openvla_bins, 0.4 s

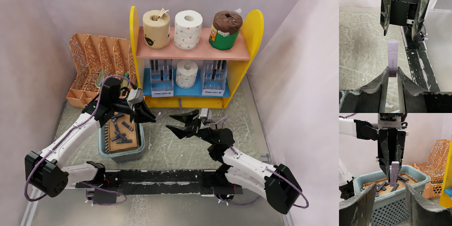R 8 32 729, -86 -45 -26, 26 -80 54, 46. L -65 21 752, 97 22 7, -13 79 -60, 13. Camera 951, 3 -51 -86

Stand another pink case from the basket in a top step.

127 128 128 128 128 127 130 128 127 128 128 127 127 0
